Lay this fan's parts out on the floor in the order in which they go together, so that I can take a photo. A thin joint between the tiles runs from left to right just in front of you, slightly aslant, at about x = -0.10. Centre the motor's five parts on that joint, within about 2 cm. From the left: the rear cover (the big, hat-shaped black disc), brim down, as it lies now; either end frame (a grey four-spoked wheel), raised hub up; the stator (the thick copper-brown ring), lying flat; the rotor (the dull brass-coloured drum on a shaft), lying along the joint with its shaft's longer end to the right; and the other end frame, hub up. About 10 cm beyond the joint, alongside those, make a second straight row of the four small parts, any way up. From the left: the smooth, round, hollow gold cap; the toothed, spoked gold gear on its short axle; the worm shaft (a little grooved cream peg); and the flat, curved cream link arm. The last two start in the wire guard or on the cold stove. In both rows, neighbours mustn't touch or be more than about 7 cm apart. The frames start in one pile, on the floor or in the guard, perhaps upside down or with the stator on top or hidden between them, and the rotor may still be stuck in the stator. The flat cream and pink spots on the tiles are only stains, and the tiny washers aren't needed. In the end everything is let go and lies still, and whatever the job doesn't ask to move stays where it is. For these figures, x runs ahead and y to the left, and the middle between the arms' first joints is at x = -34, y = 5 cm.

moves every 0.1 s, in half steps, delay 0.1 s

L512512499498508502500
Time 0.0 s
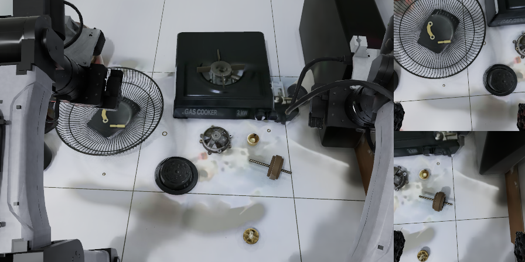C557 R558624337505588546599501486094 L448625349509589546599497486094

L522524500496516502500
L542542499495528506493
L558550499495540508493
L546534500499534508500
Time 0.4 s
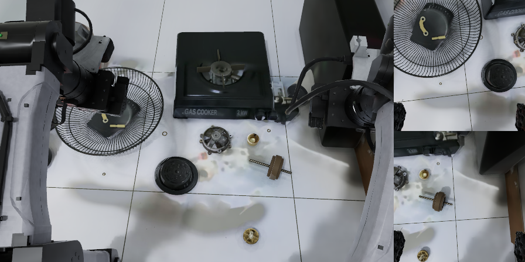C557 R558624337505588546599501486094 L453632349513591539597497476088

L544532500501536508495
L548534502503542510495
L544530500501536508500
L546534500501538508495
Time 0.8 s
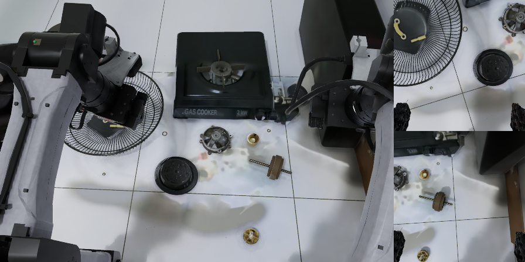C557 R558624337505588546599501486094 L460639349516593534592499461084

L550540502501542510495
L542536501499536508500
L546542500497538508495
L549546506497542510495
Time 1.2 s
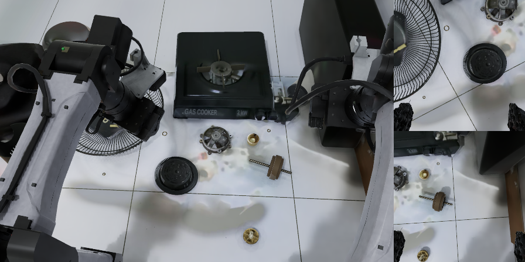C557 R558624337505588546599501486094 L467644348519594530584501445079

L542542501495536508500
L546546502495538508495
L550550502495542508495
L542540499497536508500
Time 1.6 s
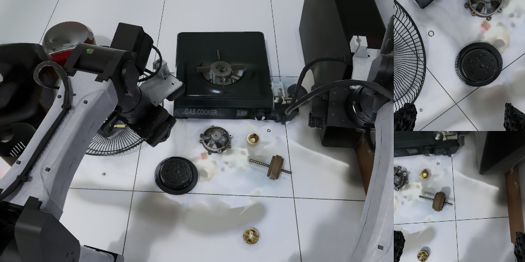C557 R558624337505588546599501486094 L474651349520595523573502431073

L546548498493540509495
L550550498495542508495
L542542497495536508500
L548550494493538509495
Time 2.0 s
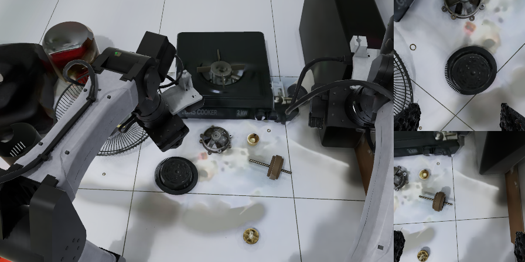C557 R558624337505588546599501486094 L481659349520597516558502419067

L550552496493542509495
L542544495493536509500
L540550495493534509500
L534548493495530506500
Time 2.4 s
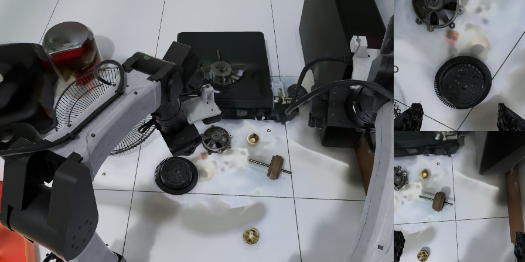C557 R558624337505588546599501486094 L489666349519598509542500409063

L534550493495528506500
L527546492495524506500
L520540494496518504495
L512534495496512504495
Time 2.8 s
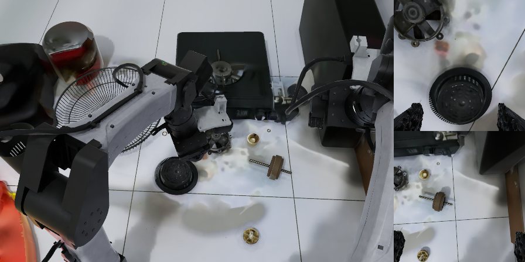C557 R558624337505588546599501486094 L493672349518598506533500406062

L507532493496510504500
L507530493496508504500
L507528491496508504500
L505522490496506504500
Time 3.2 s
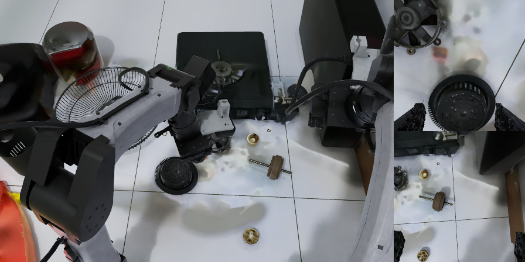C557 R558624337505588546599501486094 L495676349518598506530500405059

L503522490496506504500
L501524490496506504500
L501526490494506504500
L501522490494506504500
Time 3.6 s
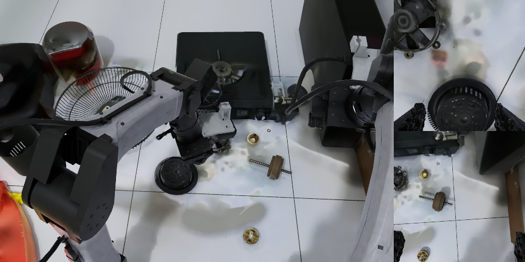C557 R558624337505588546599501486094 L495678349518598506530500405059

L501516488494504504500
L501512488496504502500
L499510486494504504500
L499510486494504504500
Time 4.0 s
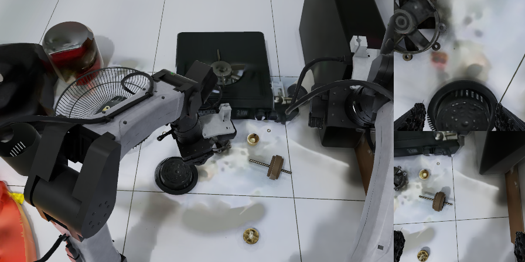C557 R558624337505588546599501486094 L496679350518598506530500405059

L499508486494504504500
L499508486494504504500
L499508486494504504500
L499508486494504504500
L499506488496504502500
L497506492
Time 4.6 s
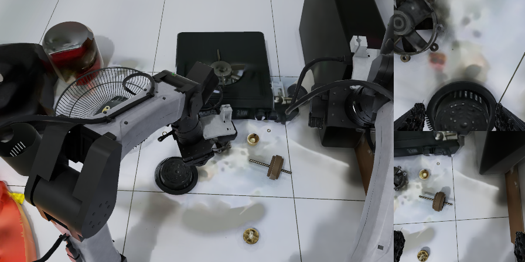C557 R558624337505588546599501486094 L496680349518598506529500404059

L498504494
L498502494
L498502494
L498502496
L498502496
L498500496
L498500496
L498500496
L498500496
L498500496
L498500496
L498500496
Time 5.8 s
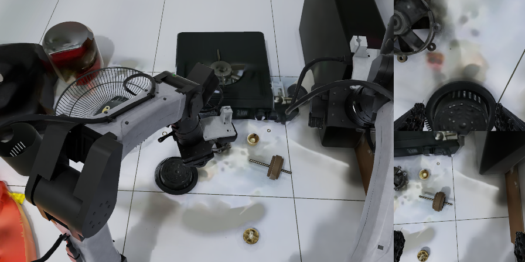C557 R558624337505588546599501486094 L496680349518598505528500404059

L500522496
L502542496498502500500
L508562499
L517570509
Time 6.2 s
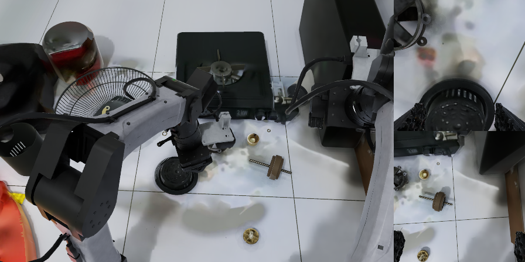C557 R558624337505588546599501486094 L495684347516599502528498404059

L505560510
L489546509508500495500
L460524505508500495500
L440506501508500495500
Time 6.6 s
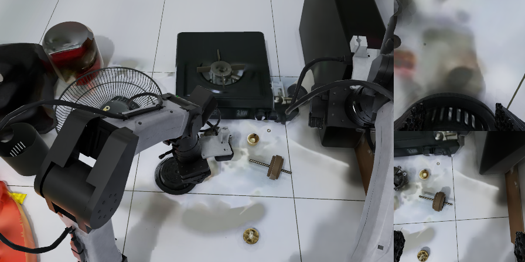C557 R558624337505588546599501486094 L494695344515599500526496403059

L422490500510498495500
L419480497511500493500
L423478492509502493500
L423482490507504493500
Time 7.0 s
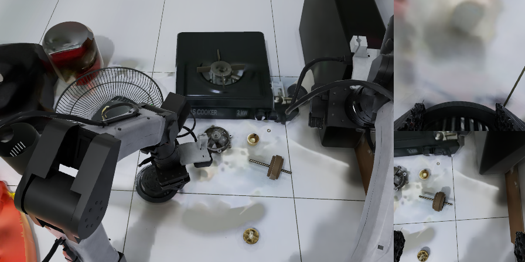C557 R558624337505588546599501486094 L481697342514599501528497404059

L451484494507504493500
L457486489505506494500
L463488487503506494500
L459488487503504494500
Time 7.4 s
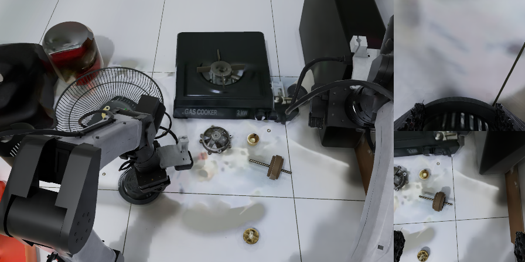C557 R558624337505588546599501486094 L470697340514599503527499404059

L469488490502502494500
L475488490502502494500
L479488488500502494500
L479488486500500494500
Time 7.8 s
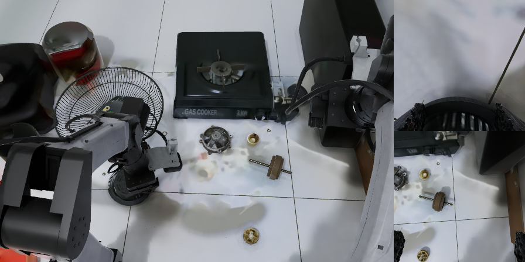C557 R558624337505588546599501486094 L465697340514599504526500404059

L483488485500500494500
L485488485500500494500
L485488485500500494500
L485488485500500494500
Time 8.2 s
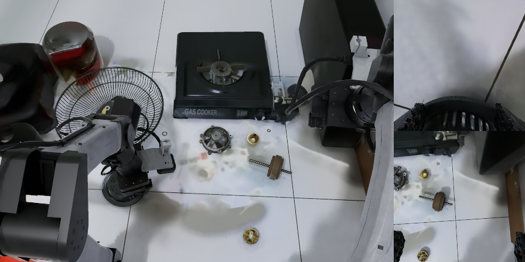C557 R558624337505588546599501486094 L461696339514599505526501403059

L487488485498500494500
L493490487498500494500
L497490488498498494500
L501490490500498494500
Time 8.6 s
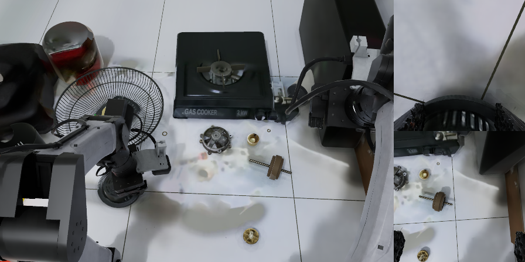C557 R558624337505588546599501486094 L459696338514599505525501403059

L501490490500498494500
L501490490500498494500
L501488492500498494500
L502488494500496494500
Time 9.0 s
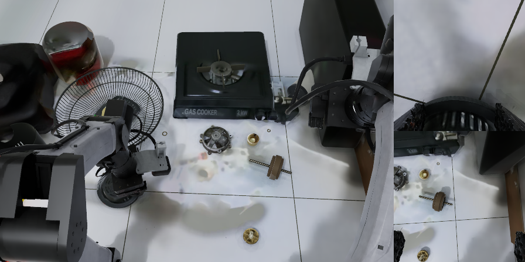C557 R558624337505588546599501486094 L459696338514599505525501403059

L503488494500496494500
L503488494500496494500
L503488494500496494500
L502488494500496494500
L502488494500496494500
L503490494500496494500
L503492494498498494500
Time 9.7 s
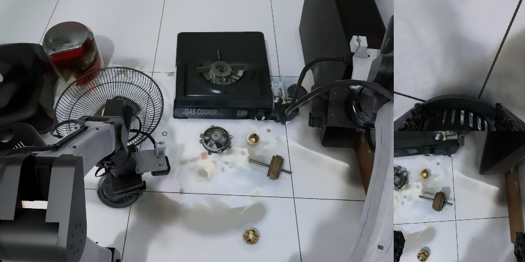C557 R558624337505588546599501486094 L458696338514599505525501403059

L504492496498498494500
L504492496500498494500
L504492496500498494500
L504492496500498494500
L504492496500498494500
L504492496500498494500
L504492496
L502494498
L502496498
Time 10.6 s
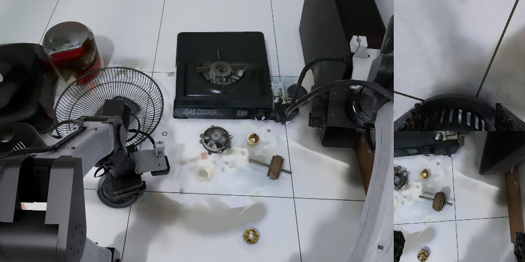C557 R558624337505588546599501486094 L459695337516599504526500403059

hold
hold
hold
L510480503
L519462507
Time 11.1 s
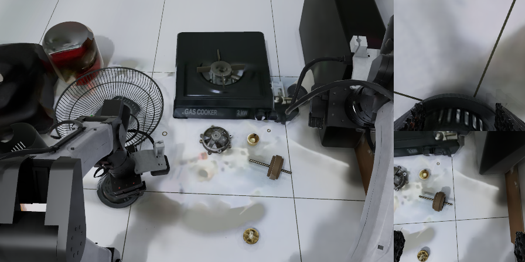C557 R558624337505588546599501486094 L459695337517598504526499403059

L544432518500494500500
L567410535504488500500
L578418544504476498508
L576440542500464498508
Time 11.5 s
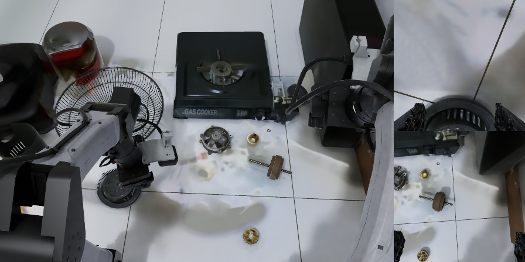C557 R558624337505588546599501486094 L466686340518598506526501403060

L563462537498460498506
L566478543496454498508
L566488551496450498508
L558492551498456500500
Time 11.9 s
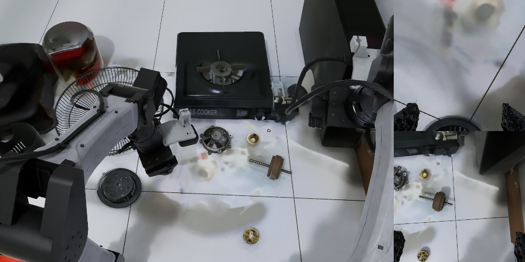C557 R558624337505588546599501486094 L479678346521598508542499409073

L559490559502454502508
L562490565506452502508
L557490564506456502500
L562490565508454501507
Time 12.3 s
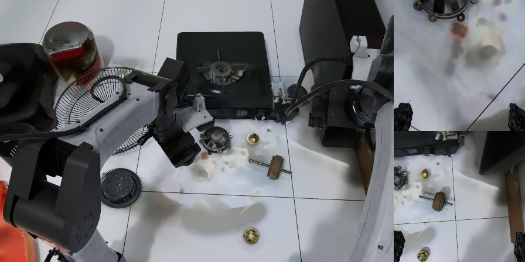C557 R558624337505588546599501486094 L487677351520597509556496417080

L566490571508452501507
L564490567510456501500
L560498565508458501507
L551506560508460501507
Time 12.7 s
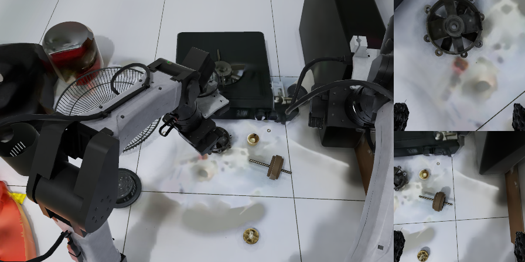C557 R558624337505588546599501486094 L497675357520597513570495429088

L549510560508464503500
L542512551508470503500
L532516544510478503500
L521522538510484503500
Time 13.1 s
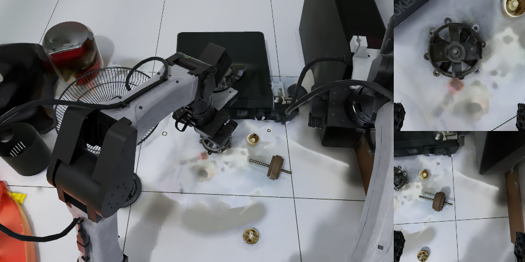C557 R558624337505588546599501486094 L503676362518597515579494439093

L519524539510488503500
L519526539512492503500
L519526539512494503500
L519526537512494503500
